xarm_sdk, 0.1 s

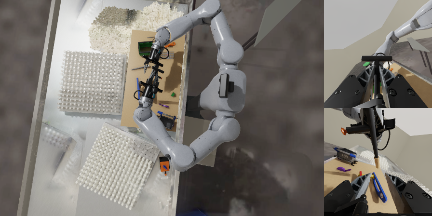R 453 -97 231, 29 95 -12, 90 -23 38, 35. L 399 -76 332, -18 -98 -3, -85 17 -49, 12. Camera 334 175 1167, 1 -7 -100, -99 -10 0
right.set_servo_cartesian([452.8, -97.3, 230.7, 107.0, -66.3, 147.4])
right.set_gripper_position(357)
left.set_servo_cartesian([398.6, -76.2, 332.5, -93.8, -60.5, 173.0])
left.set_gripper_position(122)

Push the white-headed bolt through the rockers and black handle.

right.set_servo_cartesian([452.9, -120.6, 215.3, 145.2, -66.9, 99.6])
right.set_gripper_position(363)
left.set_servo_cartesian([398.6, -76.1, 332.5, -93.8, -60.5, 173.1])
left.set_gripper_position(0)
